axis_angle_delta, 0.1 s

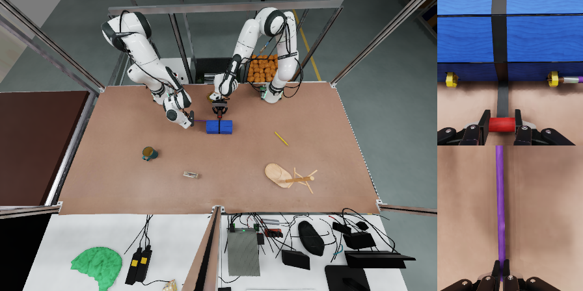R 260 -263 34, -43 4 -90, 90 -3 -43, 7. L 217 25 22, 51 -3 -86, -5 -100 0, 31. Camera 859 38 1039, -33 -2 -94, 0 100 -2

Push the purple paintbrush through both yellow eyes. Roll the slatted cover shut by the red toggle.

right position: 0.0 0.0 -0.1; rotation: -0.46 -0.72 -0.52 0.2; gripper: 0.0
left rotation: 0.81 0.09 0.58 0.1; gripper: 0.0
